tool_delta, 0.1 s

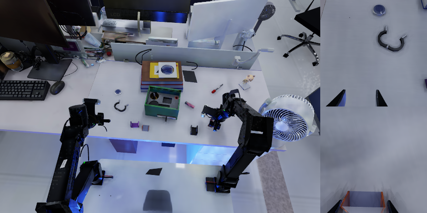R 318 909 452, -24 97 11, 40 0 91, 43. L -292 774 415, 4 71 70, 100 0 -6, 30. Camera 932, 2 85 52, 100 -2 0

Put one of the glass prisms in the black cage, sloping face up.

R500500500500500500486 L500500500500500500499
